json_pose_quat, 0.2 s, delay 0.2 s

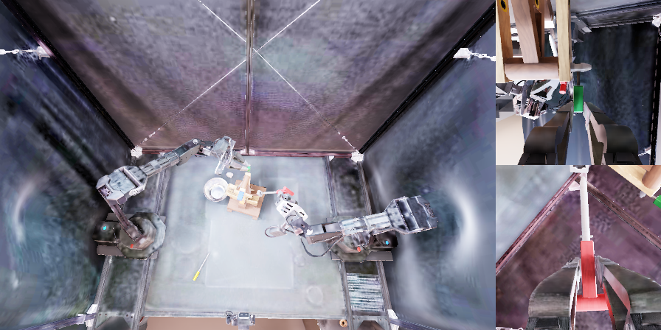R 133 -142 240, 79 31 -52, 19 69 70, 12. L 236 1 266, -33 -93 -19, 94 -34 2, 10. Camera -165 3 1142, 42 -1 -91, 1 -100 1
{"right": {"position": [0.133, -0.142, 0.240], "rotation": [0.382, 0.254, 0.835, 0.303], "gripper": 0.012}, "left": {"position": [0.236, 0.001, 0.266], "rotation": [0.372, 0.634, 0.439, -0.516], "gripper": 0.010}}

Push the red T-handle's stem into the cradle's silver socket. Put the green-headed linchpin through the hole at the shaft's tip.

{"right": {"rotation": [0.382, 0.254, 0.835, 0.304], "gripper": 0.000}, "left": {"position": [0.234, 0.003, 0.249], "rotation": [0.362, 0.632, 0.451, -0.515], "gripper": 0.000}}
